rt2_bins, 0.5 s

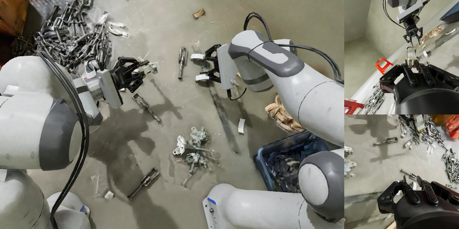R 512 -199 144, 19 52 -83, 91 21 35, 42. L 496 14 157, 43 -90 0, -66 -32 -68, 31. Camera 120 109 1047, 22 -20 -96, -4 -98 19

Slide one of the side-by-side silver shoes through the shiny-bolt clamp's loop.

0 130 75 112 132 169 111 133 134 126 127 133 110 100 255
